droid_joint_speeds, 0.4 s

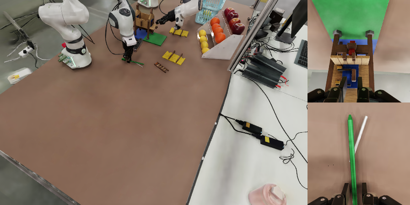R joints -51 -40 105 -158 80 142 -28, 281 -340 14, 2 -2 -100, 17 -99 2, 23. L joints -29 54 -21 -67 -23 81 -47, 327 17 163, -81 -5 -58, 7 -100 -1, 22. Camera 861 -1141 862, -23 53 -82, 88 47 6

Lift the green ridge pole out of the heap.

[-0.01, 0.01, 0.01, 0.00, 0.01, 0.01, -0.02, 0.74, 0.00, 0.00, 0.00, 0.00, 0.00, 0.00, 0.00, 0.75]
